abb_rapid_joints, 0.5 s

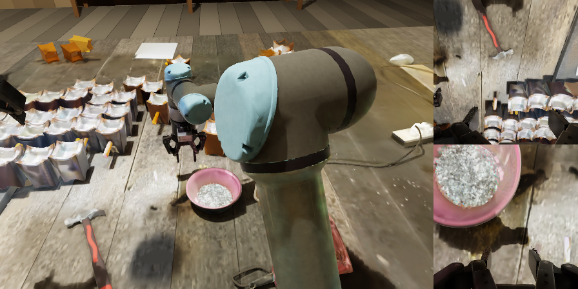R joints 106 -58 85 -118 -90 14, 610 13 80, 0 0 -100, -5 100 0, 51. L joints 72 -126 112 -102 -83 -15, 375 357 415, 45 -1 -89, 1 100 0, 87. Camera -122 3 713, 78 -10 -62, -13 -99 0
T_ROB_R: MoveAbsJ [106.2,-57.6,85.2,-118.2,-90.4,14.3], vmax, fine, tool0;
T_ROB_R: g_MoveTo 51.1;
T_ROB_L: MoveAbsJ [71.7,-125.6,111.7,-102.5,-82.9,-15.5], vmax, fine, tool0;
T_ROB_L: g_MoveTo 87.3;

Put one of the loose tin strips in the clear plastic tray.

T_ROB_R: MoveAbsJ [114.8,-47.9,72.4,-115.1,-90.4,15.4], vmax, fine, tool0;
T_ROB_R: g_MoveTo 50.7;
